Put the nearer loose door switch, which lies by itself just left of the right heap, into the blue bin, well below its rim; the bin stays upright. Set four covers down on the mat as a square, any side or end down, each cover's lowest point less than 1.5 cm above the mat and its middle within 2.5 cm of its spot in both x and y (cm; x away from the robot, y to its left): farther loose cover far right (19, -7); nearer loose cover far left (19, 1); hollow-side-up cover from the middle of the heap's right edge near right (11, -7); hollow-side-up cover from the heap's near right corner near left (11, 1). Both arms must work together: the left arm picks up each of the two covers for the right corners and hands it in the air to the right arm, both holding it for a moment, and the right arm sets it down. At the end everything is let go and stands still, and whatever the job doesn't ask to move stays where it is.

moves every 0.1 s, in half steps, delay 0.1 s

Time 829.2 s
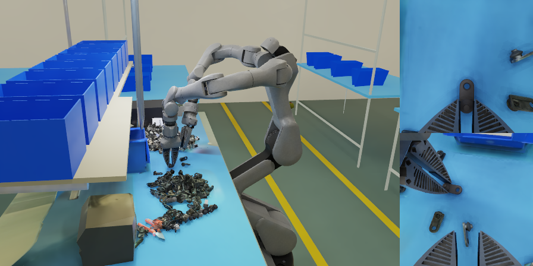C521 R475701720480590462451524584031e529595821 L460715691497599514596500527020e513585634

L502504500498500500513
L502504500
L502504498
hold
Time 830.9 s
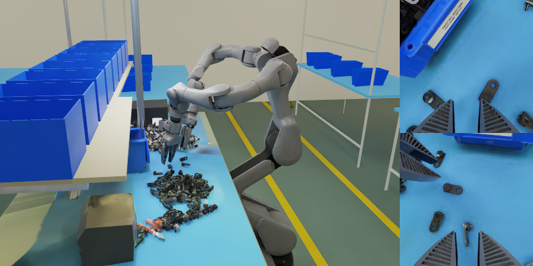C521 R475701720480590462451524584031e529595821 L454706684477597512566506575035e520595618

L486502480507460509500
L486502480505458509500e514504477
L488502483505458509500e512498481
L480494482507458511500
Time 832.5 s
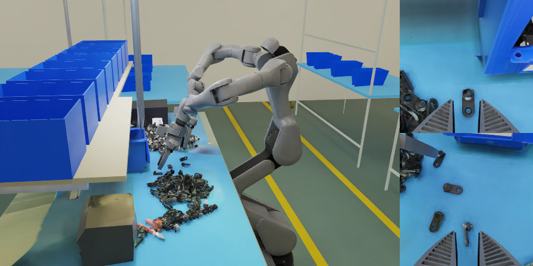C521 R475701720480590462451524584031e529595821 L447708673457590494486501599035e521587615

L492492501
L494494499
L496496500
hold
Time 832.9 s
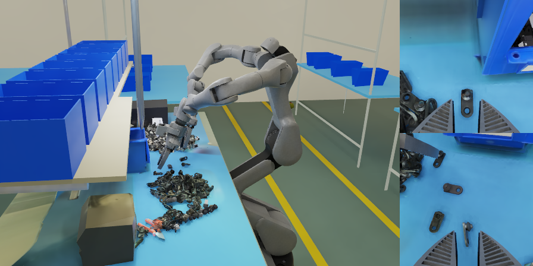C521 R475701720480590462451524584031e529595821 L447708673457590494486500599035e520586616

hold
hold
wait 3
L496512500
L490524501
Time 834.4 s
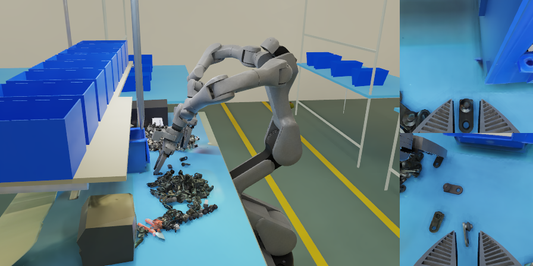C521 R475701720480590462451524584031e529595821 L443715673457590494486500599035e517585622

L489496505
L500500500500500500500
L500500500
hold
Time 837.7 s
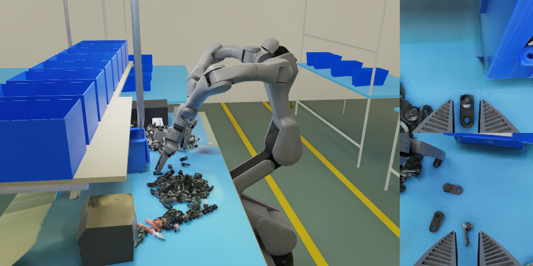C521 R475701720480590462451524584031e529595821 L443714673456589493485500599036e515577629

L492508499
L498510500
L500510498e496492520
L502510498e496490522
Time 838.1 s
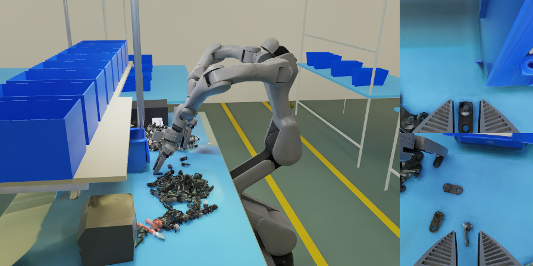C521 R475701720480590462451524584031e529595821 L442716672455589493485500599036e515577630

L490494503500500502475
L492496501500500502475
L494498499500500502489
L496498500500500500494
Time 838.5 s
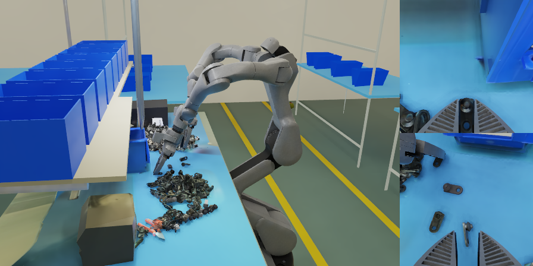C521 R475701720480590462451524584031e529595821 L442716673455589493485500599018e514576633

L498500500500500500494
L498500500498500500493
L502486502
L506474501500500500504
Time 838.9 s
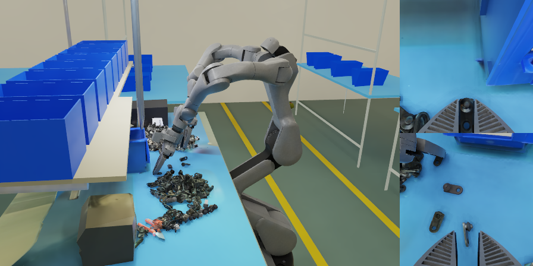C521 R475701720480590462451524584031e529595821 L441716672455589493485500599018e514575633

L516452506
L521438506500500500490
L512456505
L502482500500500500504
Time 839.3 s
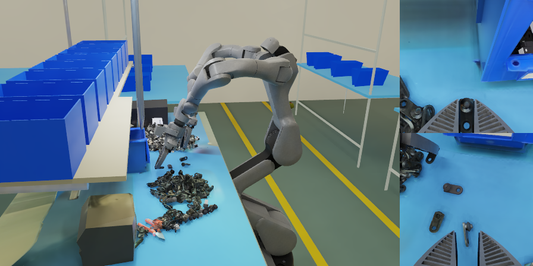C521 R475701720480590462451524584031e529595821 L444707674455589493486501599018e516570631

hold
hold
hold
L502500498500498500490
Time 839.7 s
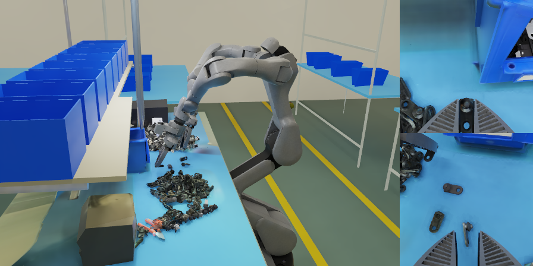C521 R475701720480590462451524584031e529595821 L444706674455589493486500599018e516569630

hold
L500500500500500500504
hold
R494492497495490510505 L506490517516506498500
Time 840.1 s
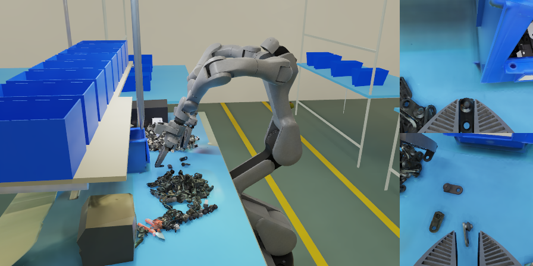C521 R475701720480590462451524584031e530595822 L444706674455589493485501599018e516569629

R486484497490480519505 L513482533530512497500
R486484499488476521508 L513474535536514498490
R490486499488478521506 L513476533536516498490
R492488499488478519508 L515478532537516496504
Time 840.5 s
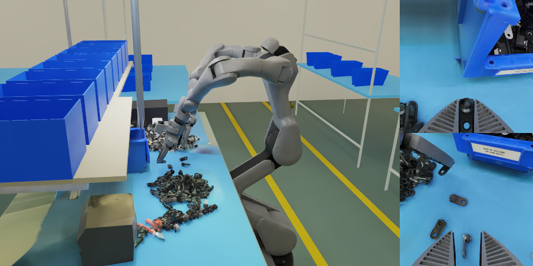C521 R471697719474584453436521574038e535596825 L446702681457589515493480598018e521567620

R490486497486478519506 L517480530535514495500
R488486497488478519508 L511482527534514497500
R488486497488478521506 L513484527534514497500e522530458
R486486497486476521508 L517492526535514495490e518538466
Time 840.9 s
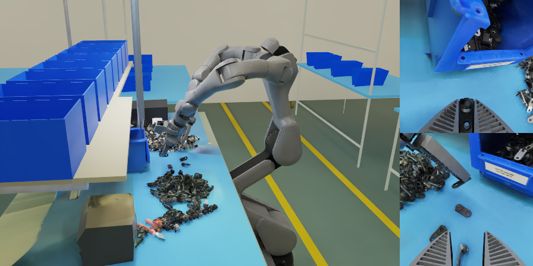C521 R468693718471576442422516560047e543598829 L449697689462582542503455589018e526569610

R486488499486478519506 L521496528535514493490
R486488501488478521508 L521498528535516493504
R486486499488478521506 L519496530535516495500
R486486499488478521508 L519500528535514495500
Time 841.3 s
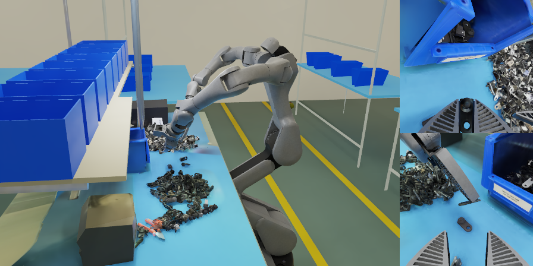C521 R465689717471565430411508545056e548600830 L452694696470569566511434574018e527575607

R486488499488476521506 L523500532535516493500
R489508485493486511500 L525504535535516493500
R491526469 L525506535535516493500e476574534
R499522474 L520512520521510496500e488552521
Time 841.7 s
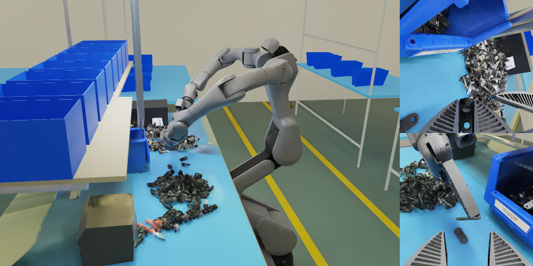C521 R462688715472557423406500534062e547602830 L454690703479549584516417553018e524585610

R498520476 L515522508504504496500
R494520477e467496487 L509514507
R494518475e467494485 L505510507
R488506477 L504510502498500498490
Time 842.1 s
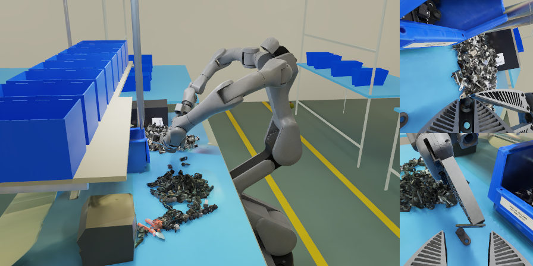C521 R461693711473558423406501534062e542602828 L456692705482544588516413547018e522590612

R490504481 L504508500
R497510486 L502506500500500500504
R497510488 L504504500
R497506492 L504504500
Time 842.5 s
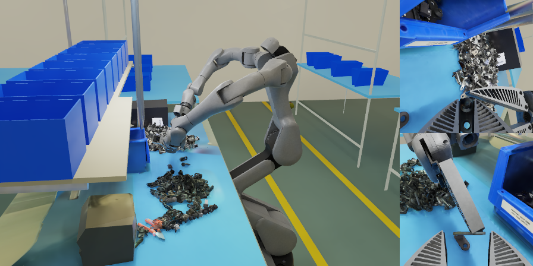C521 R460694708473558423406500533062e538602826 L456692705482545588516414548018e522590612

R497504492
R497506490
R495506487
R497504492498500500471
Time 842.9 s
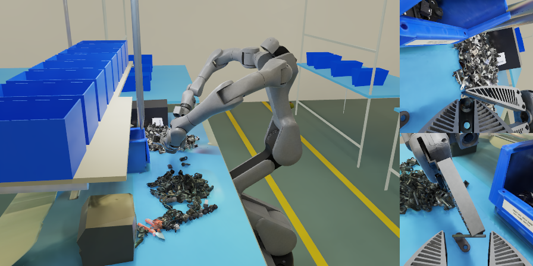C521 R459695706473558423406500533062e536603825 L456693705482545588516414548018e522590612

R498500496498500500471
R500500498500500500486
R502500496500498500488
R502500496500498500489
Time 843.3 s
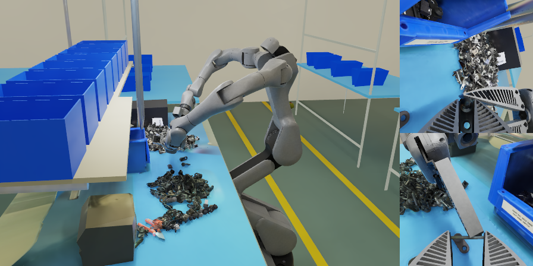C521 R459696706473558423406500533046e536603824 L456693705482545588516414548018e522590612

R502500496500500500489
hold
hold
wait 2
L500500502500500500518
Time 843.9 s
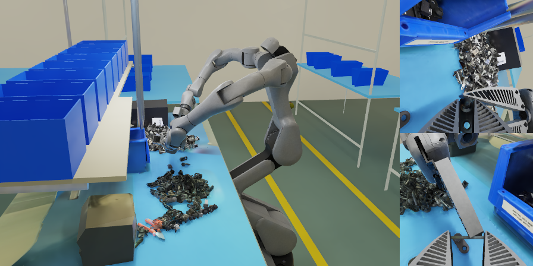C521 R459696706473558423406500533046e536603824 L456693705482545587516414548018e522590612

L500500502500500500518
L500500500500500500512
hold
hold
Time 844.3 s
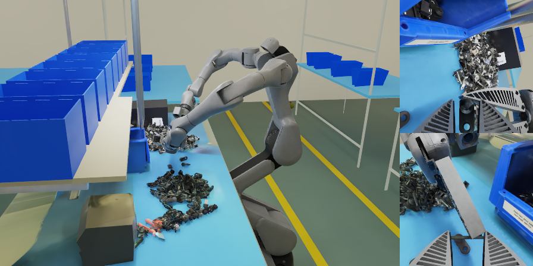C521 R459695705473558423406500533046e536603824 L456693705482545588516414548034e523590612

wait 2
L504490482
L508480463
R496522522513494495490 L507474448
R494544542525490490490 L507472448498502500500
R487554551531490491490 L508474459492504503500
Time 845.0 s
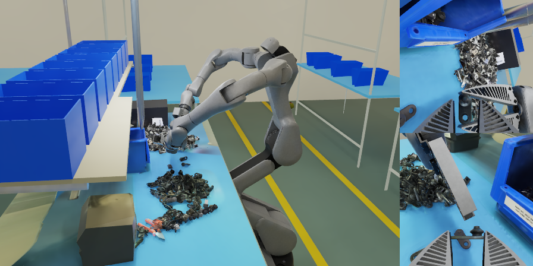C521 R459699708476562425405500531046e534602823 L457690699482545588516414548034e525588609

R487556549531490493490 L507476469485506505500
R493538531521492496490 L502482480490504503500
R496544518512496497490 L502484484490504503500e511480487
R499560514508496497490 L506488482485506505500e514476485
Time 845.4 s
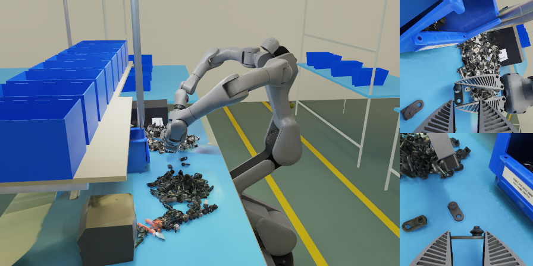C521 R457707715482574435403500526046e528600819 L459686694484551585520418553034e527582606

R505556511506498497490 L506484482485506507500
R508536503 L504482484485508507500
R504518502e502518498 L503484486483508504500
R500512504e504514500 L503486486483506504500
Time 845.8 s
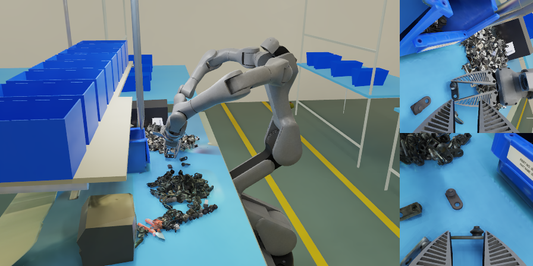C521 R457715716484576437403500525046e526603817 L460684691485558580525424560034e529577604

R503512508502500500517 L505486490483508506500
R503510508502498500517 L505486488483508506500
R501506506502498500513 L505486488483508506500
R504504504 L505488490483506504500
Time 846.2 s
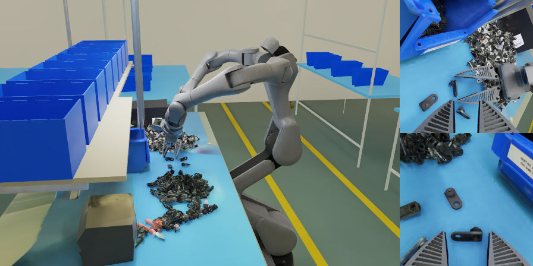C521 R457715716484576437403500525060e526604817 L460681689487566574531432567034e530571604

R503490506 L503488490483506504500
R501476508 L505488492485508505500
R502458516 L505488494485508505500
R504452522 L505492492485506505500
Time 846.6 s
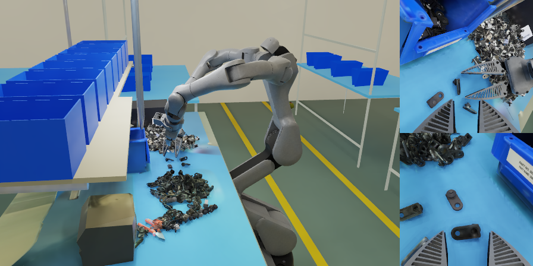C521 R457712716484576437403500524060e527603818 L461680688487573567536440572034e531566604

R504456524 L505492494489504505500e506488497
R500474516 L504494496494502501500e505496494
R503480514 L503494494496502502500
R505480513 L505500492494502501500
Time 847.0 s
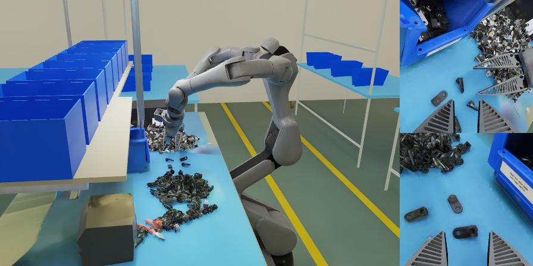C521 R458705719484576437403500525060e530599821 L461678688487577563539446574034e532564604

R503480514 L503498494494502501500
R503484512e513500509 L500496496
R503488510 L502496498496502500500
R505492509 L502496498
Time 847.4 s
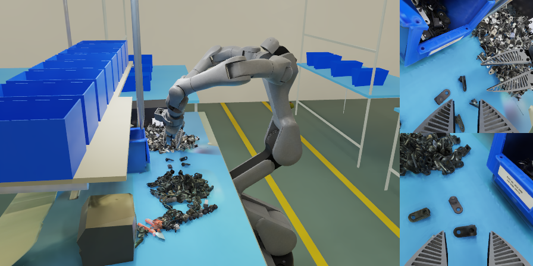C521 R458701721484576438403500524060e532598823 L462678687487579560540448576034e532563604

R505494509 L500494498496502502500
R501488508 L500496498
R499486508 L502496500
R499490506
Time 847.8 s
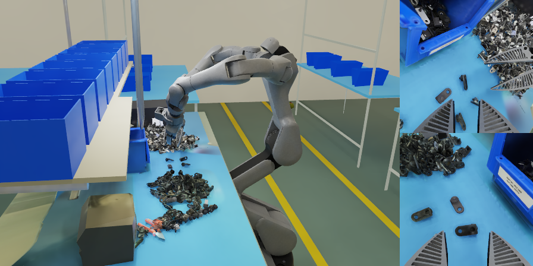C521 R459699722484577438403500525060e533598824 L462678686487580559541450576034e532562605

R500496504
hold
hold
hold
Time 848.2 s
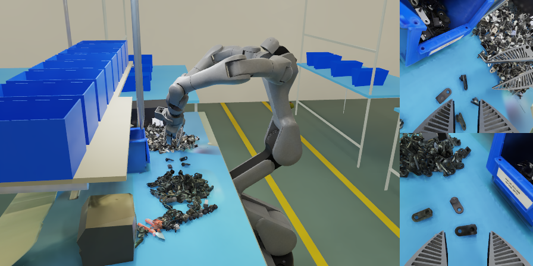C521 R459698722484577438403500525060e533597824 L462678686487580559541450576034e532562605

hold
hold
hold
hold
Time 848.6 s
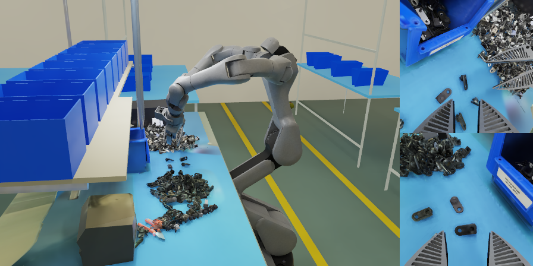C521 R459698722484577438403500524060e533597824 L462678686487580559541450576034e532562605

hold
hold
hold
hold
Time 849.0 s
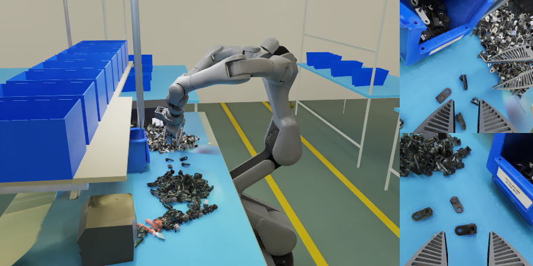C521 R459698723484577438403500524060e533597824 L462678686487580559541450576034e532562605

hold
hold
hold
hold
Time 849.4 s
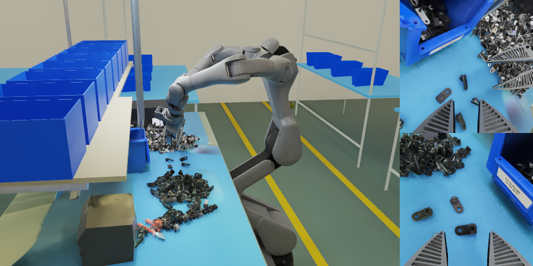C521 R459698723484577438403500524060e533597824 L462678686487580559541450576034e532562605

done
